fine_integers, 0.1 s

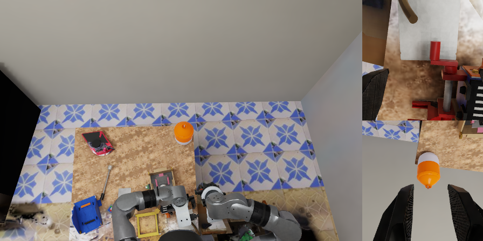R 246 -92 285, 51 8 -86, -17 99 -1, 29. L 188 -13 65, -21 -10 -97, -20 98 -6, 81. Camera 73 13 1146, 44 -3 -90, -3 -100 2
24572,-9158,28502,-2200,25890,465,2928,18850,-1257,6523,2902,-29019,1233,8122

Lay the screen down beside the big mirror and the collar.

24572,-9158,28502,-2200,25890,465,2839,18146,-1922,5730,3018,-28828,866,8177
